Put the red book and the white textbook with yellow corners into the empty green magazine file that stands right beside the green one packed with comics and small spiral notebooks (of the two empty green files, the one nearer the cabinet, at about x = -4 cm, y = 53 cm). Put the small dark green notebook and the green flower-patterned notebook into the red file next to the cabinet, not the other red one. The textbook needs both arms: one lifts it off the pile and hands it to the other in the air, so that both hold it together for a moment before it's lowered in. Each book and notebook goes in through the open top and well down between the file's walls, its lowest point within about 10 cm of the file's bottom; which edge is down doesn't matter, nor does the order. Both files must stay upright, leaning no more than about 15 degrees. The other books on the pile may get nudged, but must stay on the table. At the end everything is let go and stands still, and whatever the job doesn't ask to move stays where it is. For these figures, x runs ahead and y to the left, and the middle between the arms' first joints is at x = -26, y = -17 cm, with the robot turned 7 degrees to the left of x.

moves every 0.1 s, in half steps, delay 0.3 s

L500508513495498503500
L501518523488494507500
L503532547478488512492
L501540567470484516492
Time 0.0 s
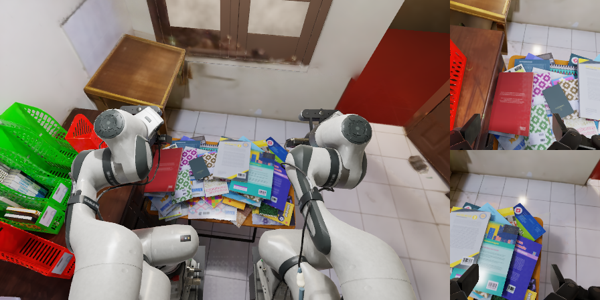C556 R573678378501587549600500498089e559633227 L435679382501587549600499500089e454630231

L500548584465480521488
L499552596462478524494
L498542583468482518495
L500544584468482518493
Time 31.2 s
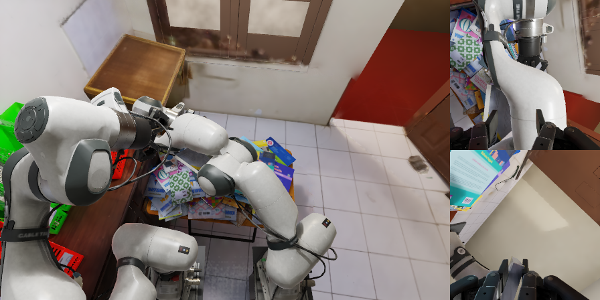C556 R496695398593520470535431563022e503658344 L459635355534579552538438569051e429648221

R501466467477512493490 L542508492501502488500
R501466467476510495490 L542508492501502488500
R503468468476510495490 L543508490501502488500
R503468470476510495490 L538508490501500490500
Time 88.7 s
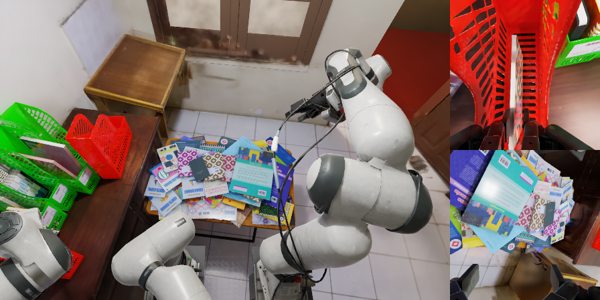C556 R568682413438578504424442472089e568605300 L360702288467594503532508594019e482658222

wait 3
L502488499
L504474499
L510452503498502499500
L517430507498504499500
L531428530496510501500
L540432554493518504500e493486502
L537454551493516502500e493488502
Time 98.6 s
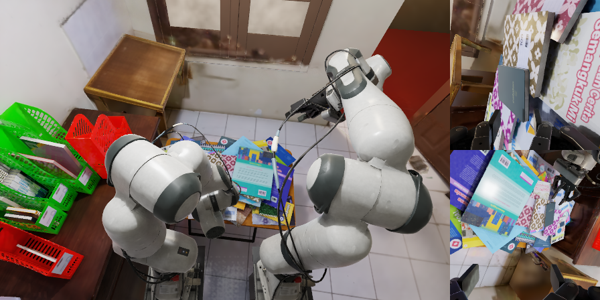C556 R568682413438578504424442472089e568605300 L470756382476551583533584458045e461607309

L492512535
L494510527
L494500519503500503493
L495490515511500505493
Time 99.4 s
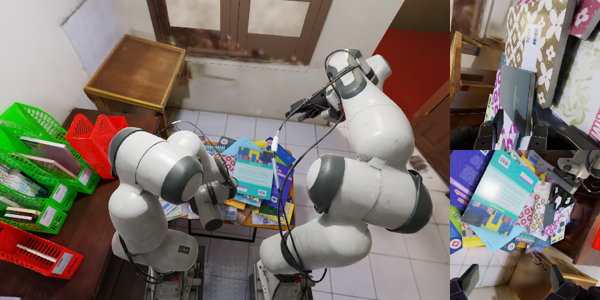C556 R568682413438578504424442472089e568605300 L467757389474549583533586461037e462609318

L496484501517498507474
L495486503511498505484
L498462506505498504488
L504434507504498501491
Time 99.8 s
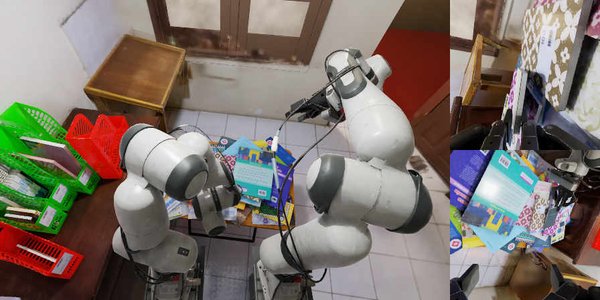C556 R568682413438578504424442472089e568605300 L466753390470536588529592473014e465611321

L508436509502500501492
L507448506499502502492
L502464501
L499480498
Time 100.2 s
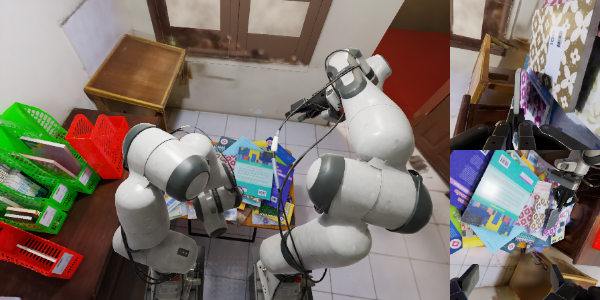C556 R568682413438578504424442472089e568605300 L466750391468532589529593477008e465611320

L499488498
L499492498495500503492
L500492500
L498492499
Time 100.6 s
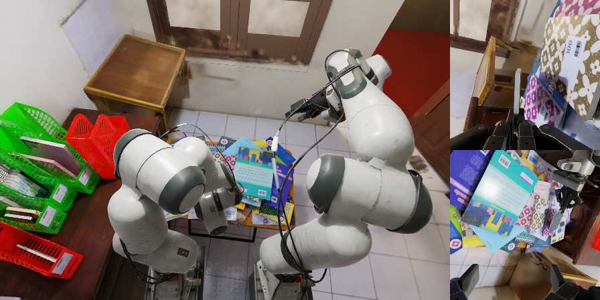C556 R568682413438578504424442472089e568605300 L467745392469531590529593478008e463608313

L498494501
hold
hold
L498504499
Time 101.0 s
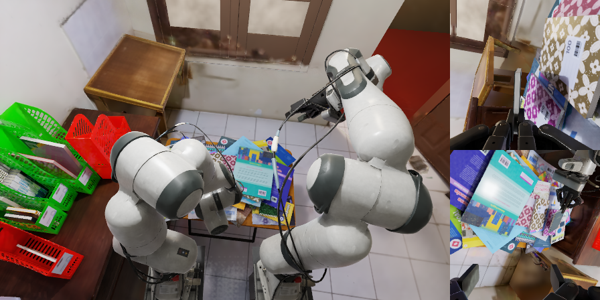C556 R568682413438578504424442472089e568605300 L467744391469532589528593476008e463607311

L498504501
L499504502
L499504502
L499504502
L499504502
L499504502
L500504500
L502504501
L502504501
L494490500501494498492
L487476500501488496492
L475450501502476492492
L468424503505468489492
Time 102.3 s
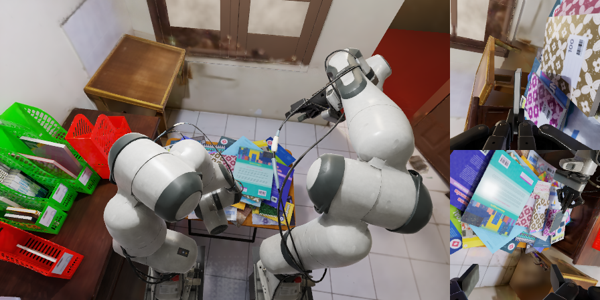C556 R568682413438578504424442472089e568605300 L467743391469532589528593476008e462607309

L460398503506462485492
L454382499509460482492
L448374491510458480492
L444372484510456480491
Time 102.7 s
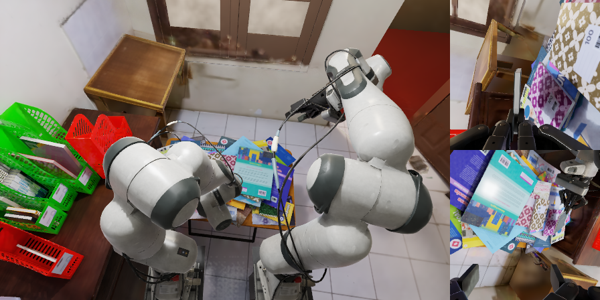C556 R568682413438579504424442472089e568605300 L462740390457534584534592480008e461606303

L441374474508456479492
L439378465509458478491
L439384453507458475492
L437390444507460475492
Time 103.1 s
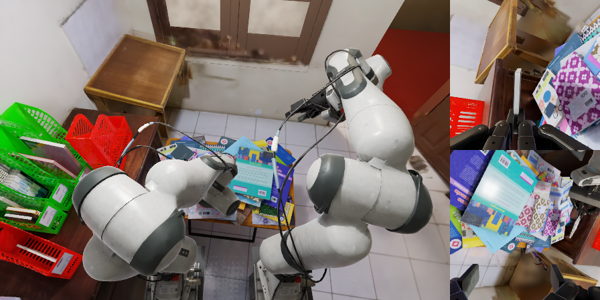C556 R568682413438579504424442472089e568605300 L454725390441536572546589493008e454605284

L433394430505460474492
L426396420505458476492
L421404406503458476492
L421408400504458474492
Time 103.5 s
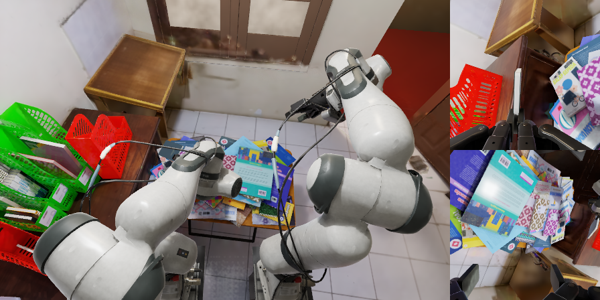C556 R568682413438579504424442472089e568605300 L446710385430543557557582508008e446609264

L420414391502458471492
L421418387502460471491
L428428391502464471491
L436438400504470474491
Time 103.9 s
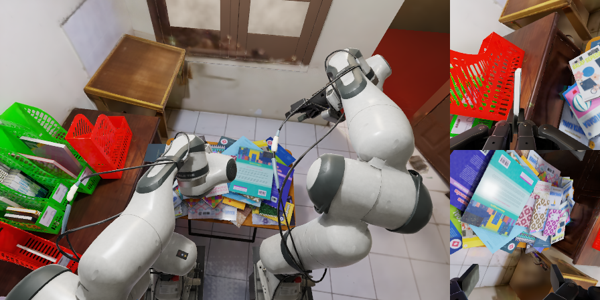C556 R568682413438579504424442472089e568605300 L436696374425553541564573523008e437619246

L440448405503472476491e453602428
L458464431501480484491e461572455
L457468433501480484492
L456468429501480484491
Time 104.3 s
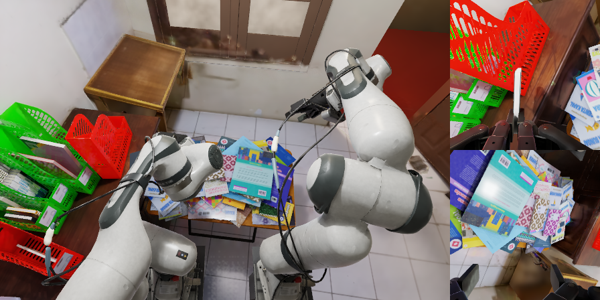C556 R568682413438579504424442472089e568605300 L426686360427563528568563537008e429633232

L449464418499476481491
L457468433500480485492
L454468430501480484491
L452468423501478482492
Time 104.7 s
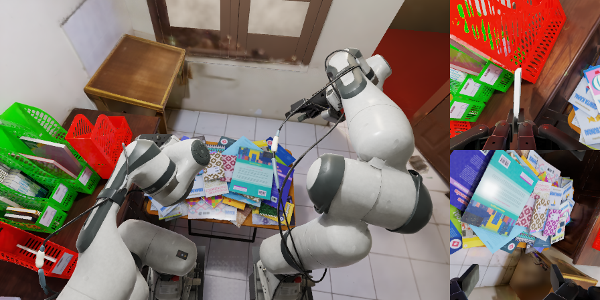C556 R568682413438579504424442472089e568605300 L420681351431569522570556545008e426642225

L444466413502474480492
L456472429501480484492
L455474426503480482492
L452474423504478480492e507556477
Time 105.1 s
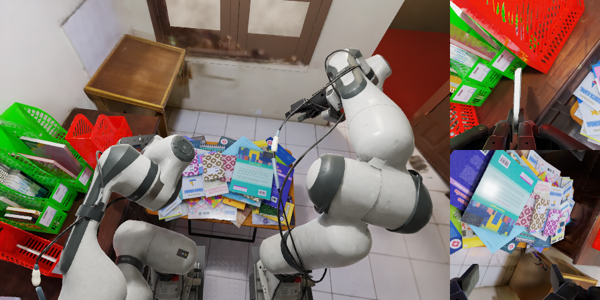C556 R568682413438579504424442472089e568605300 L415677342435574516569549552008e426650221

L446472413502476478492e513554477
L456478431501480482492
L454476428503480482492
L450476423503478482492
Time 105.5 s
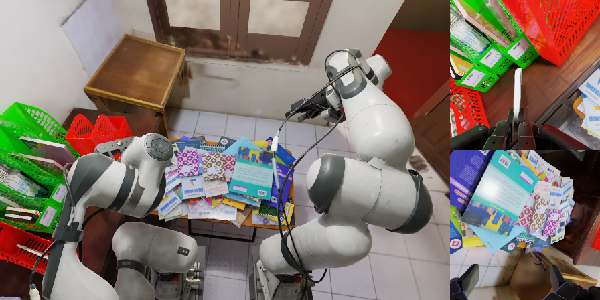C556 R568682413438579504424442472089e568605300 L408673333441580512568542561008e429658217

L442474414504474480492
L452478430502480486492
L447478426502480486492e539522489
L444478423502478486492e545514488
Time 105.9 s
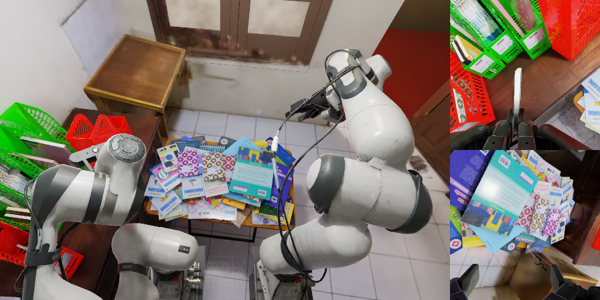C556 R568682413438579504424442472089e568605300 L403670324449585509566533568008e431663214

L434476412503474484492
L445478425501478488492
L445478425501478488492e547496497
L444480423500476485492e546488499
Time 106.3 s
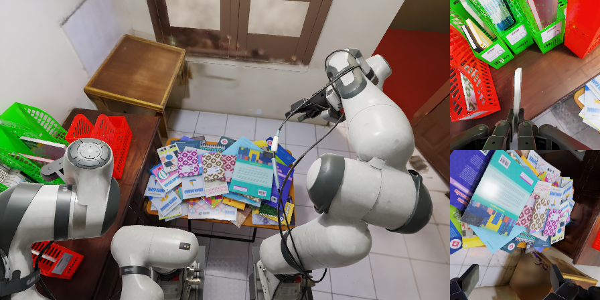C556 R568682413438579504424442472089e568605300 L397667315456590508562524575008e436667212

L436480412501474482492
L447484426498478487492
L447482426498478485492e541466508
L445482425496476484492e540454512
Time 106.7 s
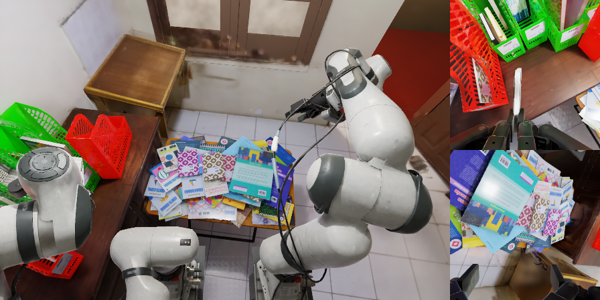C556 R568682413438579504424442472089e568605300 L390664306463593508556516582008e444668211

L439480417495474482492
L446480428494478486492
L453482434492480485492e530440519
L458484444491482487492e525438520
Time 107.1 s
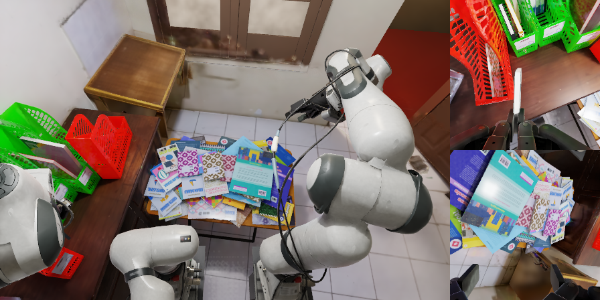C556 R568682413438579504424442472089e568605300 L383662297470595509549507587008e449668211

L461488447491482487492
L464488452491484489491
L468488459491486489492
L473490465490488491492e515448519
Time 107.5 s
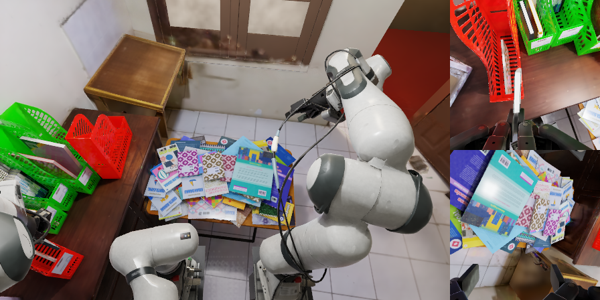C556 R568682413438579504424442472089e568605300 L378660289475596509542502591008e454664212

L476492468490490491492e515450519
L478494468490490493492
L479492471492490493492
L481492473494490492492
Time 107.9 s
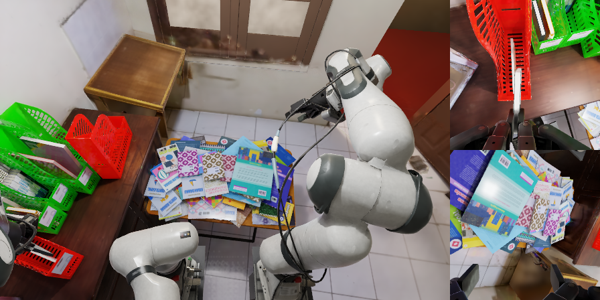C556 R568682413438579504424442472089e568605300 L374659285479597509538500592008e456661213

L483494478493492494492
L488496484493494494492
L491498489493496496492e507470512
L493498489493496496492e507472512
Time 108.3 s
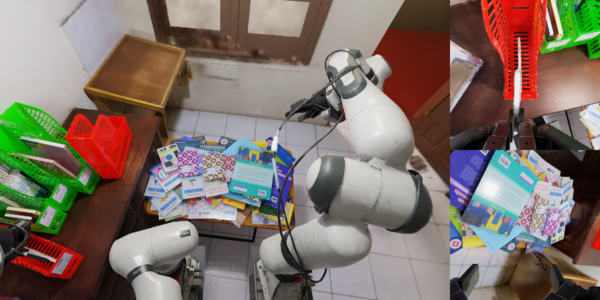C556 R568682413438579504424442472089e568605300 L372659282481598508535500594008e458658215

L495500490493496496492
L494498492493496496492
L493498494495498496492
L495498496
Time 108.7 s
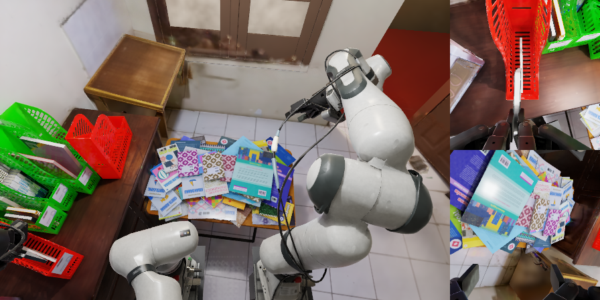C556 R568682413438579504424442472089e568605300 L372658281481598507535500594008e458657215

hold
hold
hold
L504502499
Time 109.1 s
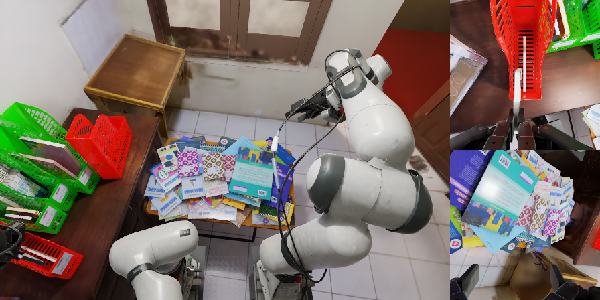C556 R568682413438579504424442472089e568605300 L371658280483598505533501594008e458654216

L504502499
L504502499
L504502501
L504502501
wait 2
L486504504
L469506507500498500492
L444514513
L419518520498496501492
L415538521
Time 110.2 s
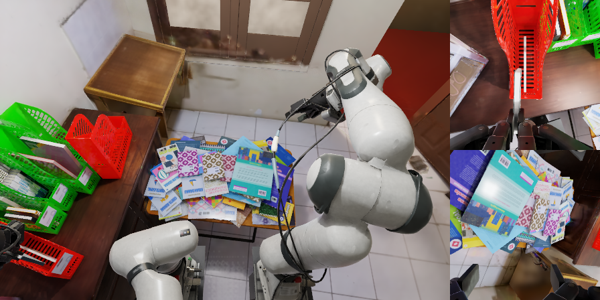C556 R568682413438579504424442472089e568605300 L371658280483599504533501594008e458653217

L421558520495496503492
L443546517495496503492
L463560512496496505492e501504498
L474570509498494506492e516516494
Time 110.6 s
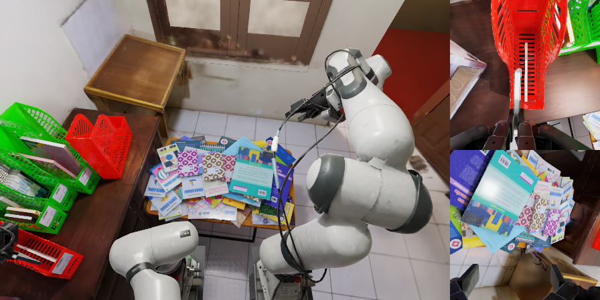C556 R568682413438579504424442472089e568605300 L363663281485599505533500594008e455653216

L481574507498494508492
L486588504498494508492
L489590503500496508492
L490588505502496509492
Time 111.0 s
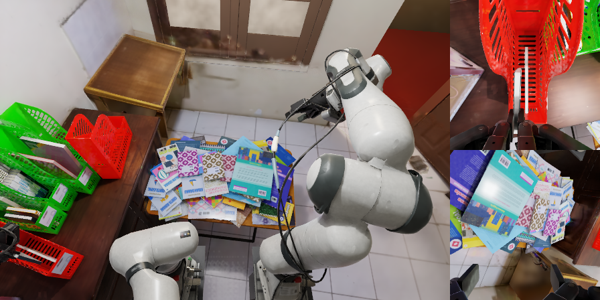C556 R568682413438579504424442472089e568605300 L359672283487599504533500594008e453653216

L489578507503496509492e538532492
L491566510503496511492e538524497
L490554505501496511492
L491544502499496510492
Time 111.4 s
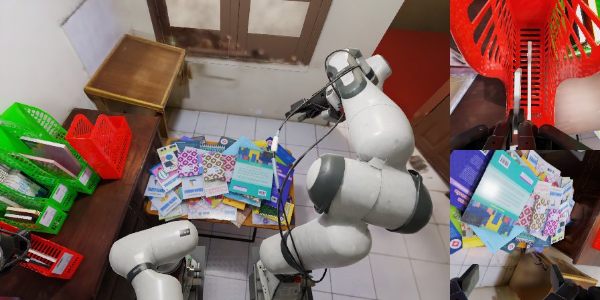C556 R568682413438579504424442472089e568605300 L358684282488599503533502594008e456656215

L489534503500498508492
L488528505500498508492e524502503
L486524504502500509492e524500505
L487524502500500508492
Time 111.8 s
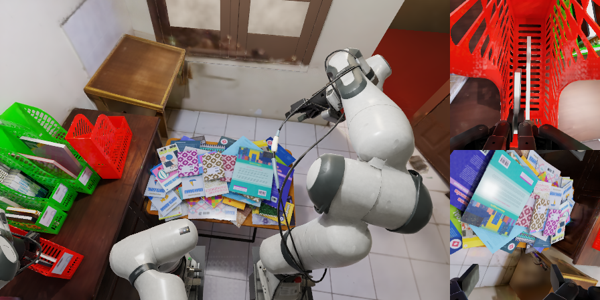C556 R568682413438579504424442472089e568605300 L359692283487599503532501595008e460658215

L488526499498500508492
L488526499498500508492
L486522498498500508492
L485516500498500508492e517492507
